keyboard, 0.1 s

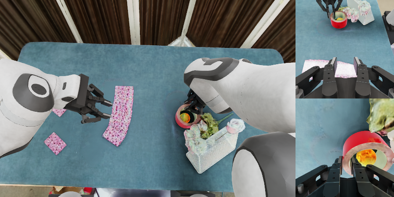R 185 786 266, -37 93 -4, 11 0 -99, 15. L -136 639 199, 65 76 -4, -1 -5 -100, 35. Camera 846, 1 94 35, 100 -1 0

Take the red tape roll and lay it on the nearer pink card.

R> a1 r9 w1 x15 L> d2 r1 s1
